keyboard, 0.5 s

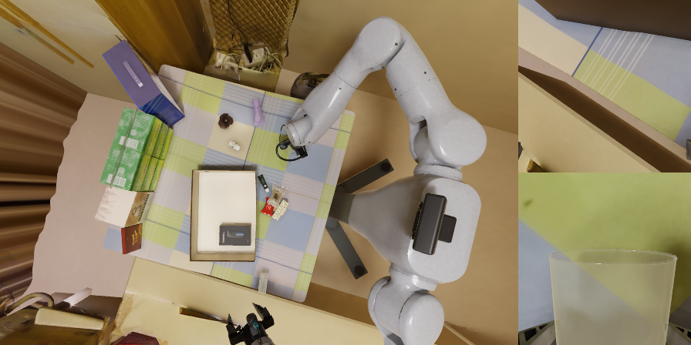R 142 1096 191, 1 100 1, -41 0 91, 51. L -57 922 -399, -41 88 26, 90 33 28, 83. Camera 1134, 0 100 7, 100 0 0

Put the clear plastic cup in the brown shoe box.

R> a11 r119 s15 k2 e5 x40
